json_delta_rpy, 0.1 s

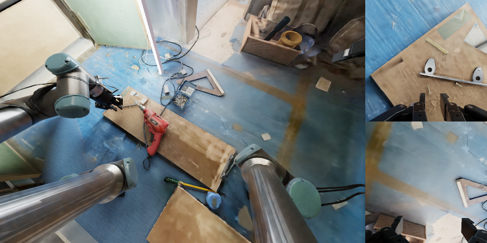R 375 -446 413, 46 3 -89, 3 100 5, 87. L 385 378 79, 0 0 -100, 37 -93 0, 26. Camera 112 1 646, 33 1 -95, 1 -100 -1

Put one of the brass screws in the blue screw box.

{}
